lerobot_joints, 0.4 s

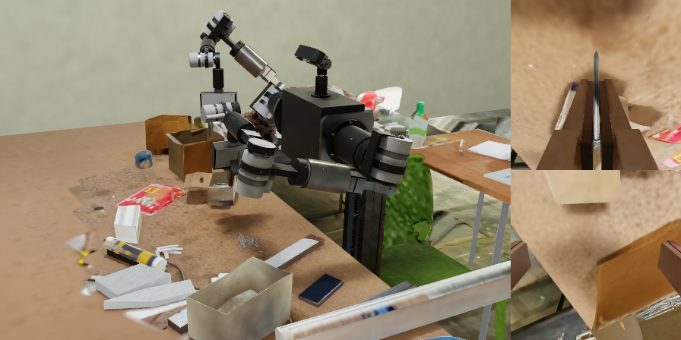R joints 45 63 -17 -109 129 83 7, 289 -307 229, -1 0 -100, 92 -40 -1, 73. L joints -15 92 -3 -86 74 -75 1, 345 6 140, -2 -30 -95, 100 0 -2, 3. Camera 857 1677 822, -32 -88 -34, -94 34 0
{"right_j1.pos": 44.6, "right_j2.pos": 62.9, "right_j3.pos": -17.1, "right_j4.pos": -109.3, "right_j5.pos": 129.1, "right_j6.pos": 83.5, "right_j7.pos": 7.3, "right_grip.pos": 99, "left_j1.pos": -14.7, "left_j2.pos": 92.2, "left_j3.pos": -2.8, "left_j4.pos": -86.3, "left_j5.pos": 74.0, "left_j6.pos": -75.3, "left_j7.pos": 0.9, "left_grip.pos": 4}

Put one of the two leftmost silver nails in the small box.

{"right_j1.pos": 44.6, "right_j2.pos": 62.9, "right_j3.pos": -17.1, "right_j4.pos": -109.3, "right_j5.pos": 129.1, "right_j6.pos": 83.5, "right_j7.pos": 7.3, "right_grip.pos": 100, "left_j1.pos": -14.8, "left_j2.pos": 105.3, "left_j3.pos": -2.0, "left_j4.pos": -75.6, "left_j5.pos": 75.8, "left_j6.pos": -67.5, "left_j7.pos": -7.5, "left_grip.pos": 0}
